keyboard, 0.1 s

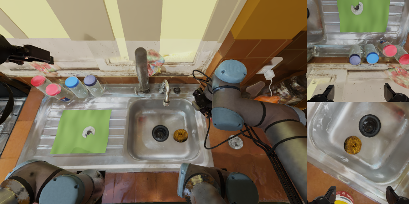R 246 607 262, 7 100 5, -51 0 86, 88. L -357 322 299, 0 87 50, -100 1 -1, 88. Camera 754, 1 90 44, 100 -1 0

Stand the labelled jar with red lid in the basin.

-
